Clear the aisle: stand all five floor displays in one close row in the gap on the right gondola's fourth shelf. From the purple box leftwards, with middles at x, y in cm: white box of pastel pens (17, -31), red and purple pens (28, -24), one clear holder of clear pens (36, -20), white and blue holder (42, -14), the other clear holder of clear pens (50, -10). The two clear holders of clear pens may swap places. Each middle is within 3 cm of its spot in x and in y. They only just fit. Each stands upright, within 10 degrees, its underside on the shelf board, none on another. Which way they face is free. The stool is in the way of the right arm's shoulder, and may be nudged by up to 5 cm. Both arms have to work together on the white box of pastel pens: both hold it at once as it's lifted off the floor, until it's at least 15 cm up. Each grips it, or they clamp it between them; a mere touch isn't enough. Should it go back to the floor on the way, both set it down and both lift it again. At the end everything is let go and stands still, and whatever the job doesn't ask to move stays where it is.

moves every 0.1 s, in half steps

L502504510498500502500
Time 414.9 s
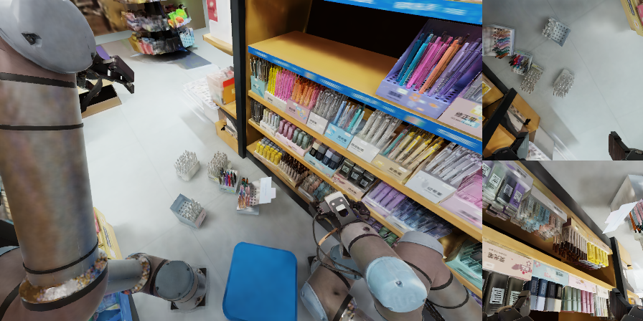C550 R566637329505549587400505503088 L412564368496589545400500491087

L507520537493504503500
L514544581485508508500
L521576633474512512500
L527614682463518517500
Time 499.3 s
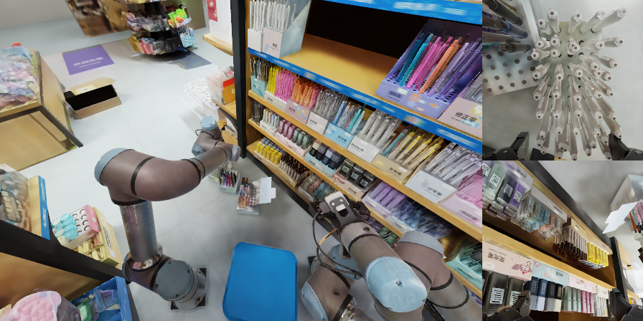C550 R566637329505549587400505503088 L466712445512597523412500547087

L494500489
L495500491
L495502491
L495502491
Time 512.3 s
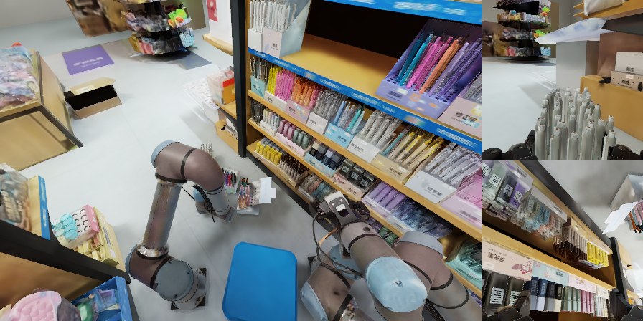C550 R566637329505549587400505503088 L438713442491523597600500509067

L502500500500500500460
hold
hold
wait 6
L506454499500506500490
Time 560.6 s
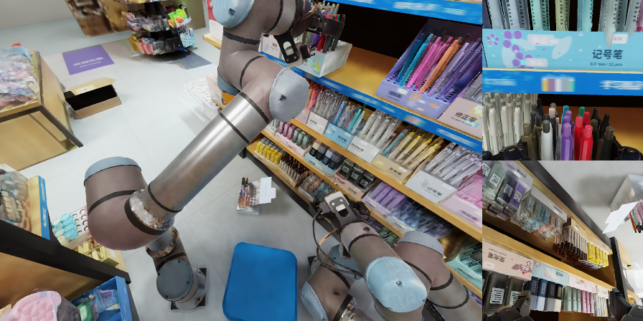C550 R566637329505549587400505503088 L553537398575529559562500422079

L538502530
L540502532
L540504532
L531504525
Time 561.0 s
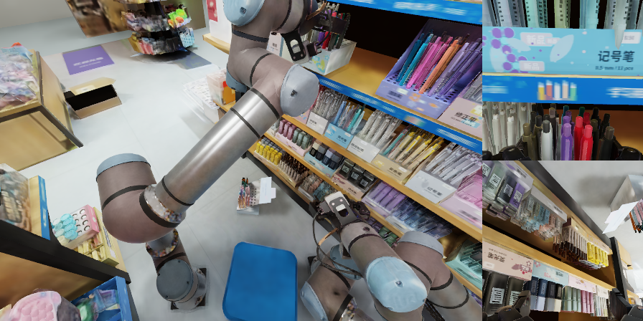C550 R566637329505549587400505503088 L558537402575529559562500422079

L526506528
L522508532
L519508535
L514510528
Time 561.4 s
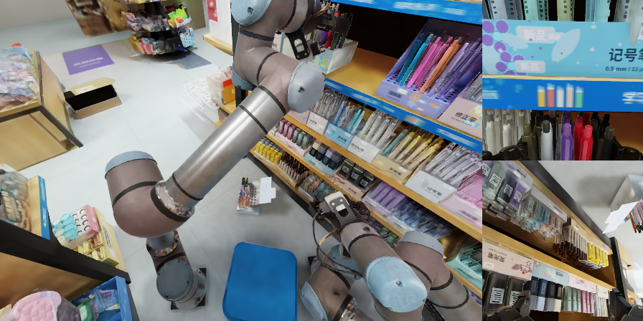C550 R566637329505549587400505503088 L561538405575529559562500422079

L509510520
L504506511500500500514
L501504504500500498507
L502502502500500500507
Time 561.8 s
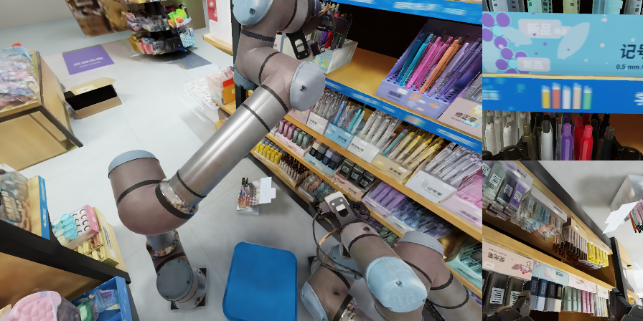C550 R566637329505549587400505503088 L562538407575529559562500421079

L502502502500500500507
L502504502500500500507
L502504502
L502504502
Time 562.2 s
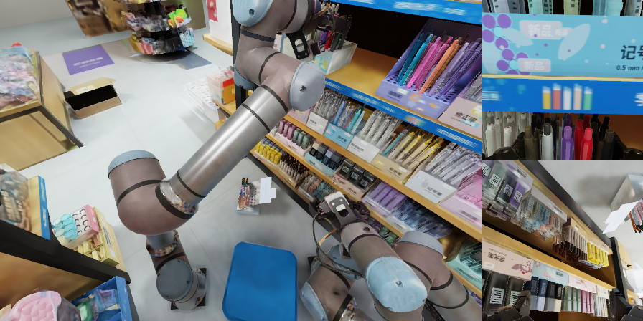C550 R566637329505549587400505503088 L562538408575529559562500421086

L502504500
hold
hold
hold
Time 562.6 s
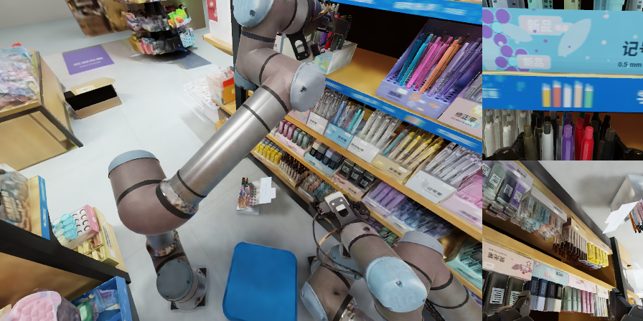C550 R566637329505549587400505503088 L562539408575529559562500421086

hold
L475462480
L449426460
L426388442
L409360430
L426386442
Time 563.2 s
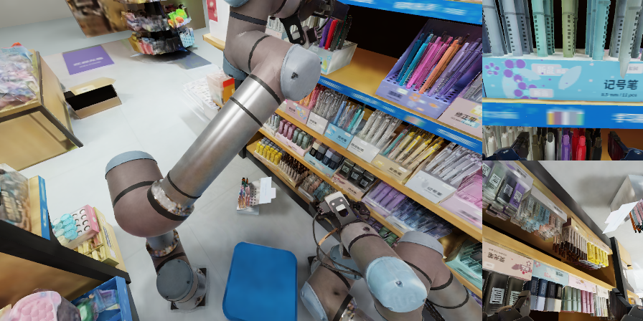C550 R566637329505549587400505503088 L555528402575529559562500421086

L420384438
L415382435
L431406447
L449432462
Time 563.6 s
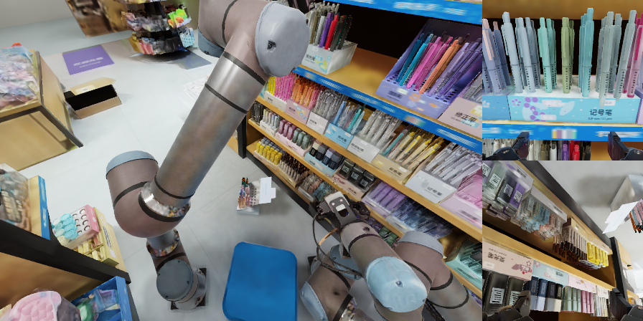C550 R566637329505549587400505503088 L546515395575529559562500421086

L471462477
L484482487
L491490495
L496496497
